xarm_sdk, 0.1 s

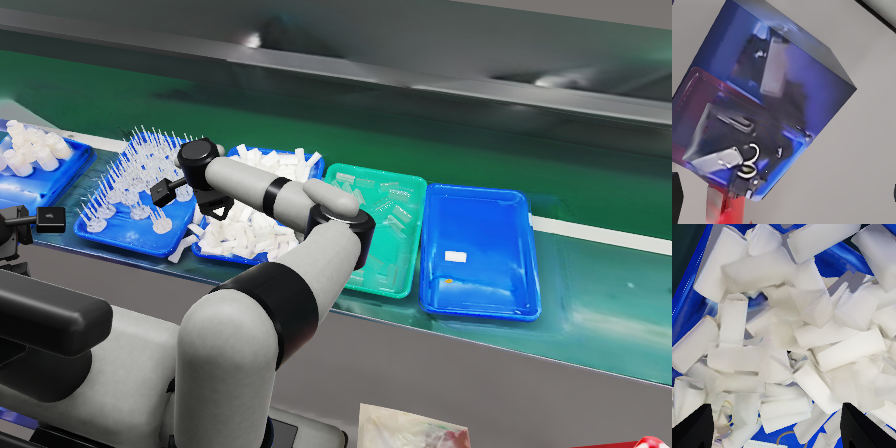R 419 118 126, 1 0 -100, 79 61 0, 54. L 176 371 187, 0 -1 -100, -82 -57 0, 89. Camera -69 -275 932, 53 15 -83, 27 -96 0
right.set_servo_cartesian([418.6, 117.9, 126.1, 179.7, 0.2, 127.7])
right.set_gripper_position(511)
left.set_servo_cartesian([175.7, 370.8, 187.4, 179.8, -0.4, -55.2])
left.set_gripper_position(841)

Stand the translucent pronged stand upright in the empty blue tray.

right.set_servo_cartesian([411.3, 146.4, 125.9, 179.8, 0.1, 130.8])
right.set_gripper_position(520)
left.set_servo_cartesian([175.5, 370.7, 187.5, 179.8, -0.4, -55.2])
